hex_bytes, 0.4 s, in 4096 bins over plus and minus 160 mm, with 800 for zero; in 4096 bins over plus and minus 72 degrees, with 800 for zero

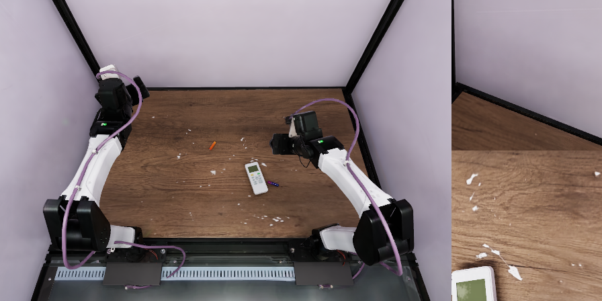R 195 778 506, -23 78 58, 97 20 11, 81. L -332 611 622, -23 26 94, 94 -21 28, 96. Camera 946, -1 85 52, 100 1 0

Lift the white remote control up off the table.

50D4F59407AA6BD6D92A9800800800800800800016
